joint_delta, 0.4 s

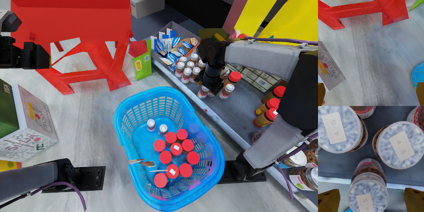R joints 16 106 77 -55 13 62, 359 -247 200, 16 -19 -97, -74 -68 1, 66. L joints 12 77 98 -83 6 11, 277 351 435, 47 0 -88, -2 -100 -1, 93. Camera -13 8 694, 49 -4 -87, -4 -100 2

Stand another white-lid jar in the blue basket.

R498507496514498483501
